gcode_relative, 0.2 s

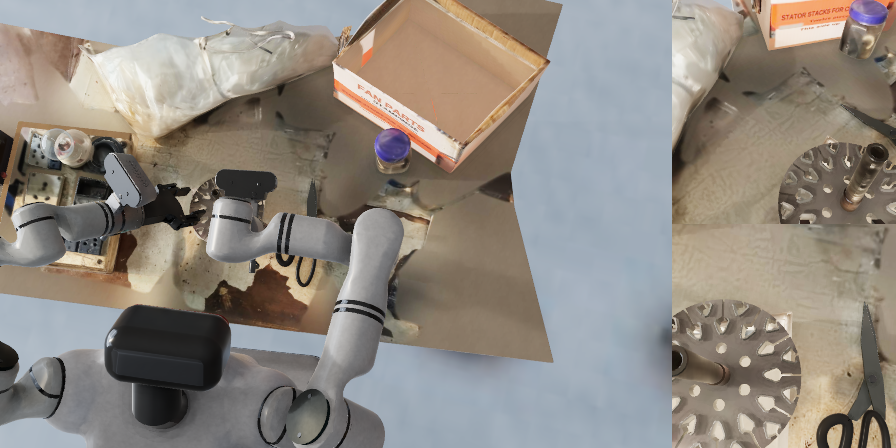R 281 -75 113, 9 -7 -99, 6 -100 7, 10. L 336 84 135, 36 -49 -79, -74 -67 7, 48. Camera 79 -243 1462, 19 4 -98, 12 -99 -2

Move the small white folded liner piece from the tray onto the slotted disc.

T1 G91 G1 X3.8 Y8.8 Z-0.3 A0.2 B0.2 C2.5 S0.5
T2 G91 G1 X0.3 Y16.0 Z6.8 A1.3 B0.0 C-0.6 S48.1
